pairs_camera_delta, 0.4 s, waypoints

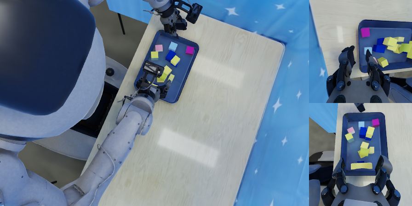R 9 -91 1046, 29 -59 75, 92 39 -5, 96. L 94 -278 1092, 43 46 78, -39 87 -30, 30. Camera 1103, 0 -16 -99

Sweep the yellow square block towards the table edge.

R: position x=-9 y=+16 z=-68 rotation rx=+0.1 ry=+0.5 rz=-0.2 grip=+19 | L: position x=-8 y=-19 z=-83 rotation rx=+0.3 ry=+0.4 rz=-0.1 grip=+30
